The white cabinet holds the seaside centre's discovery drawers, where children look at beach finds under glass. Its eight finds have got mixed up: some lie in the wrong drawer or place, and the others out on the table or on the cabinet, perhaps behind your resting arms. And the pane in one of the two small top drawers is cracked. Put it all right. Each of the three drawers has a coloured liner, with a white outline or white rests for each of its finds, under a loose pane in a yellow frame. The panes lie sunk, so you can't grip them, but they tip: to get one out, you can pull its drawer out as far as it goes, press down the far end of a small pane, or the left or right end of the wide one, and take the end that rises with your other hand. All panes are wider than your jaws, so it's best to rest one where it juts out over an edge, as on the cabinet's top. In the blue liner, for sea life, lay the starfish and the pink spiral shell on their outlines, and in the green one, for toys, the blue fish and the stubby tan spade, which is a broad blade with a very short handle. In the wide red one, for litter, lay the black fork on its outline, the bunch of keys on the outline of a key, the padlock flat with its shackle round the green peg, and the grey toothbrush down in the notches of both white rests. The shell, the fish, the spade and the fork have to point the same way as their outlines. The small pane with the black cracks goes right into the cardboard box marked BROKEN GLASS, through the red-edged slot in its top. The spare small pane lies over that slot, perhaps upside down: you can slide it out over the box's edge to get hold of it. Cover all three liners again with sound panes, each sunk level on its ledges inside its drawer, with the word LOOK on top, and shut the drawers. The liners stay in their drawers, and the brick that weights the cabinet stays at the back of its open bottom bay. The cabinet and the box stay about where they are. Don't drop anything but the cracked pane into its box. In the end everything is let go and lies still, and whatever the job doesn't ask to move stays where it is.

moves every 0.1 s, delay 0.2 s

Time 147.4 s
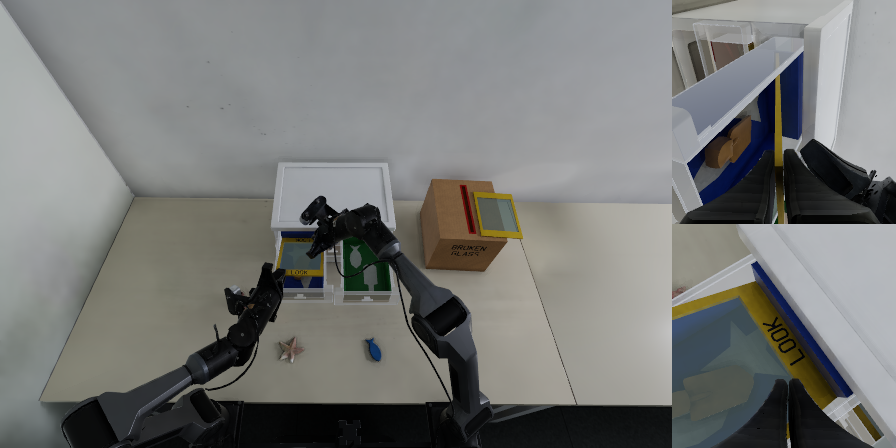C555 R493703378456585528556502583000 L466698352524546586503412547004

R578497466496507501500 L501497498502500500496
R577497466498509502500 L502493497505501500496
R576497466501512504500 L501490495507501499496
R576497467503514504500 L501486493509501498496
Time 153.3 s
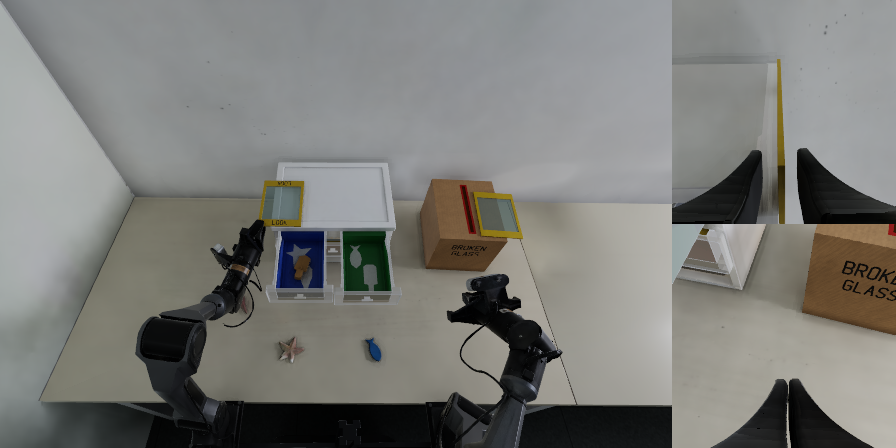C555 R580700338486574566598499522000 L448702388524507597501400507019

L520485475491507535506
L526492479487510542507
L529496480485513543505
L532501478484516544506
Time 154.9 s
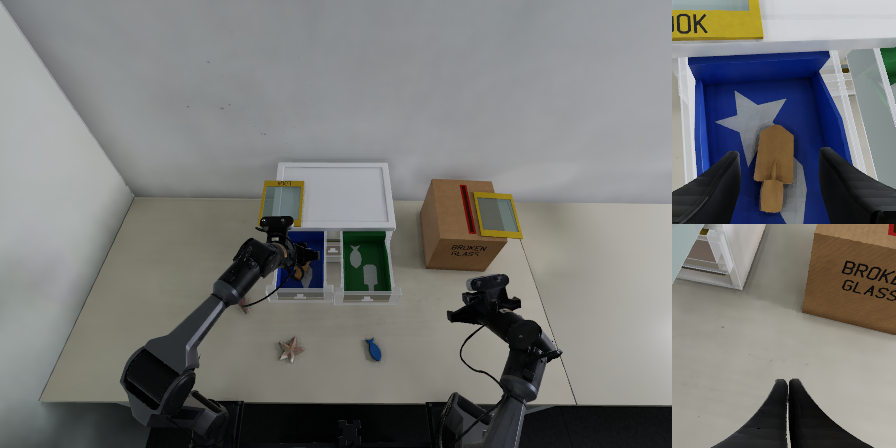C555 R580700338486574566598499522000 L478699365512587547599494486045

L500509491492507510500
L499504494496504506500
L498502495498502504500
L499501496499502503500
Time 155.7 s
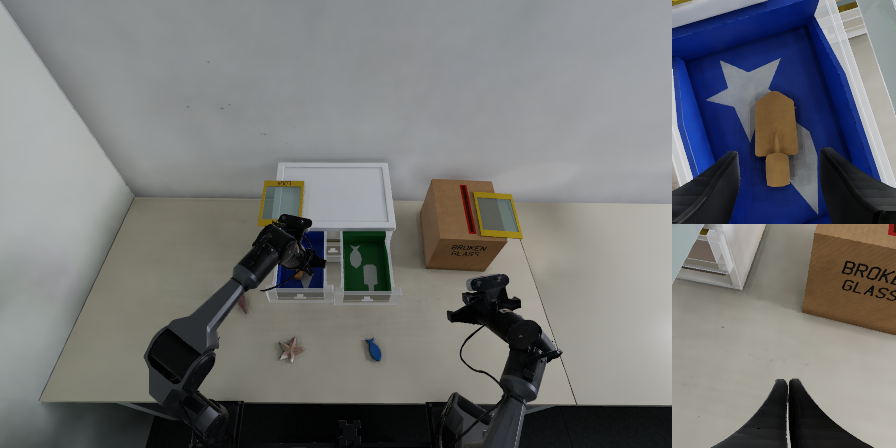C555 R580700338486574566598499522000 L479702362504593536597505476045

hold
hold
hold
L499511503
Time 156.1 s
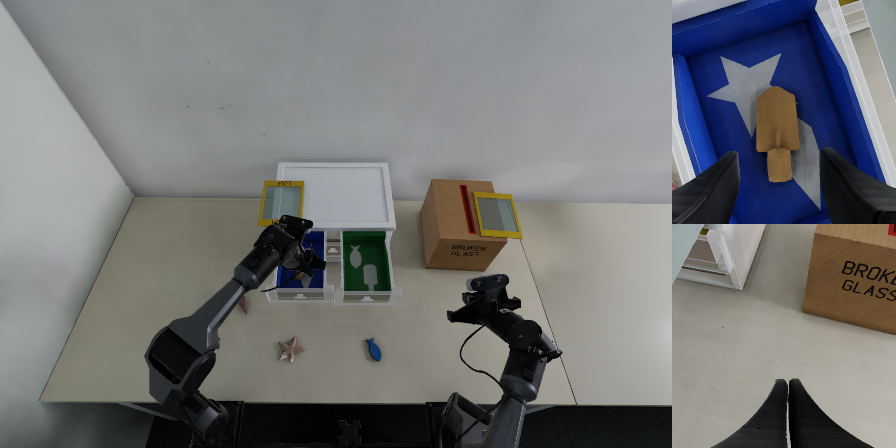C555 R580700338486574566598499522000 L479703362503593536597507475045

L498521507498499501500
L499532510
L500539511498498501500
L499534510
L499526509
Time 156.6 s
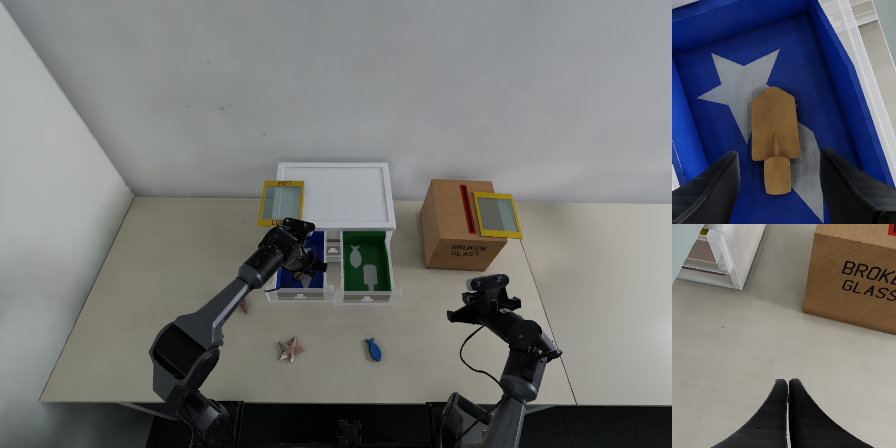C555 R580700338486574566598499522000 L480711364501594533596508474045

L498514506
L497507504
L497503503
L496503502
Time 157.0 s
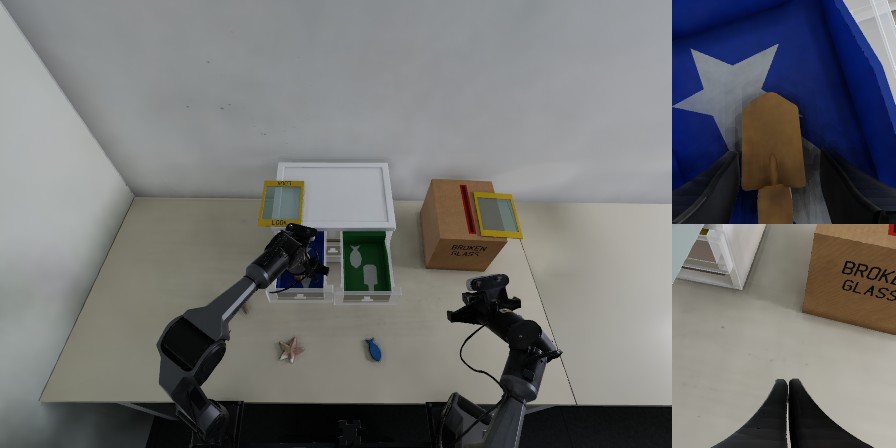C555 R580700338486574566598499522000 L480717365501594533596508475045

L496503502
L496503502
L497501502
hold
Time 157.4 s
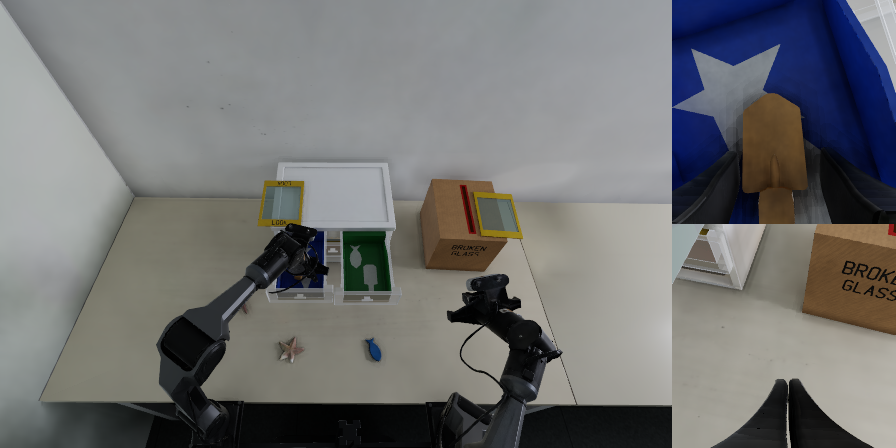C555 R580700338486574566598499522000 L480717365501594533597508476045

hold
hold
hold
L500500500500500500460
L500500500500500500460
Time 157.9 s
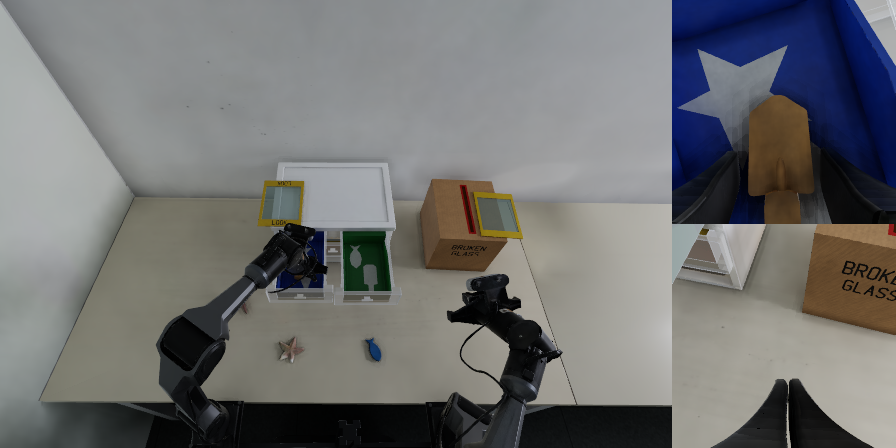C555 R580700338486574566598499522000 L479717366501594533597508476045

L500500500500500500470
L500500500500500500471
L500500500500500500471
L500500500500500500471
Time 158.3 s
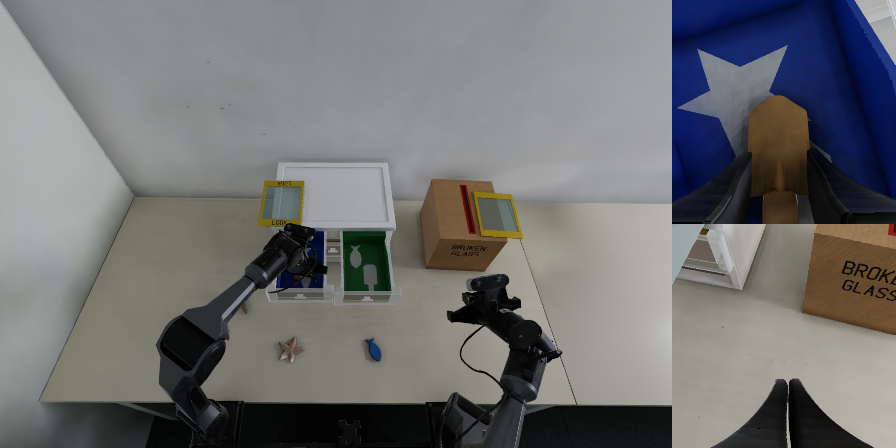C555 R580700338486574566598499522000 L479717366501594533597508476029

L500491500
L500482499
L500468499502501499490
L500457499503501498490
L500460499503501498490
L500467498503501498490
L500480498
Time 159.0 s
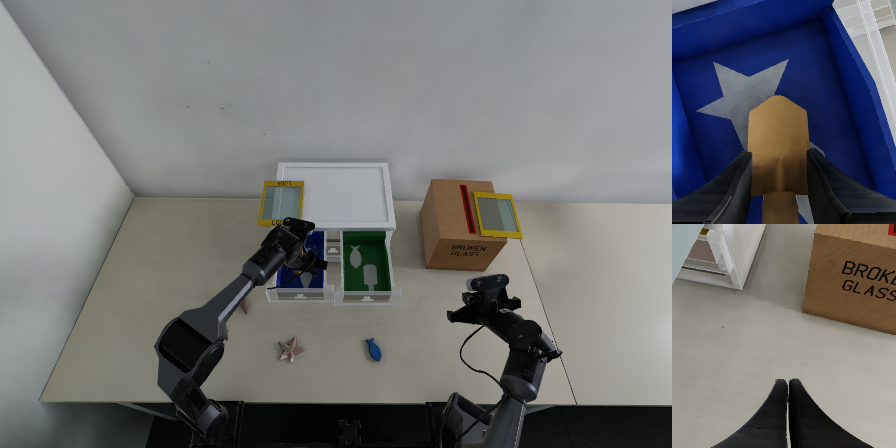C555 R580700338486574566598499522000 L479708366501593535597507477028

L500488497
L501492498
L501492498
L501492498
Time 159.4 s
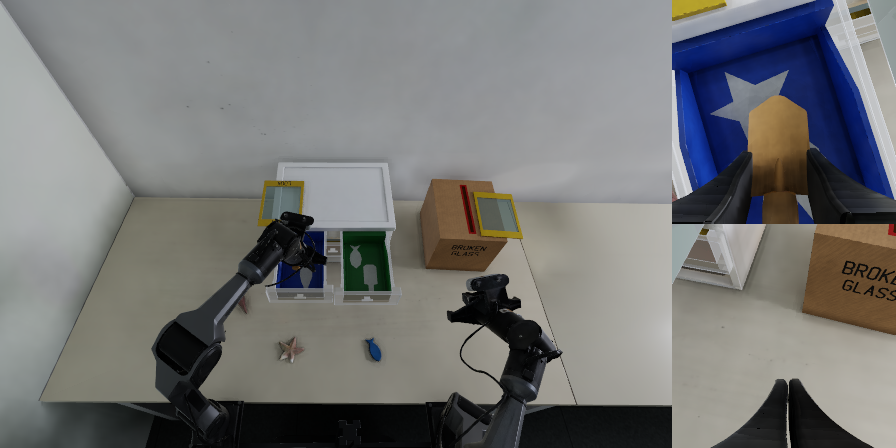C555 R580700338486574566598499522000 L479705366502593536597507477028

L501492498
L501493498
L501496499
L501498499
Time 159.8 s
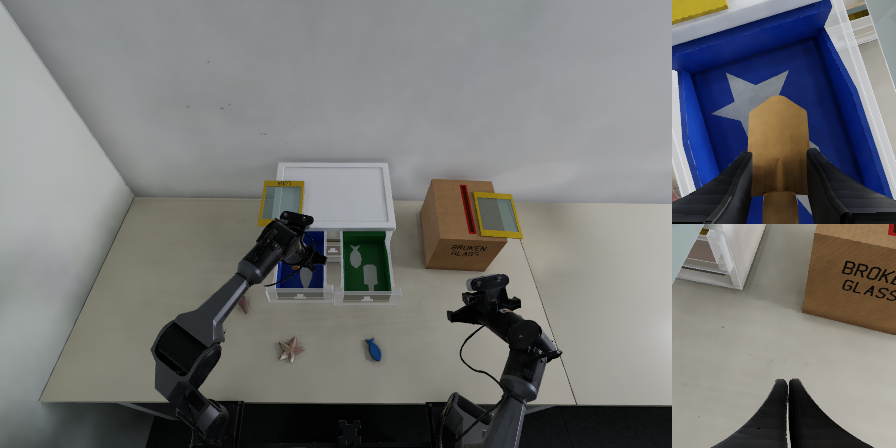C555 R580700338486574566598499522000 L479703366502593537597507476028

hold
hold
hold
hold
